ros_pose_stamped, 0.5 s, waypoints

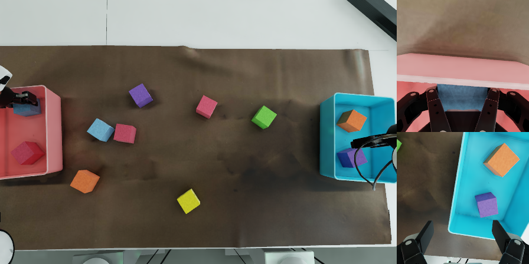R 514 -527 226, -6 0 -100, 11 -99 -1, 88. L 676 656 43, -1 0 -100, 19 -98 0, 62. Camera 461 16 899, 13 -3 -99, 0 -100 3
right_pose: {position: {x: 0.5136, y: -0.5272, z: 0.2258}, orientation: {x: -0.998, y: -0.056, z: 0.029, w: 0.002}}
right_gripper: {position: 0.0875}
left_pose: {position: {x: 0.6755, y: 0.6561, z: 0.0426}, orientation: {x: -0.995, y: -0.096, z: 0.003, w: 0.001}}
left_gripper: {position: 0.0616}

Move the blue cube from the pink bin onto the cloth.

right_pose: {position: {x: 0.5137, y: -0.5270, z: 0.2258}, orientation: {x: -0.998, y: -0.055, z: 0.029, w: 0.002}}
right_gripper: {position: 0.0876}
left_pose: {position: {x: 0.6712, y: 0.6552, z: 0.0628}, orientation: {x: -0.995, y: -0.096, z: 0.003, w: 0.000}}
left_gripper: {position: 0.0217}
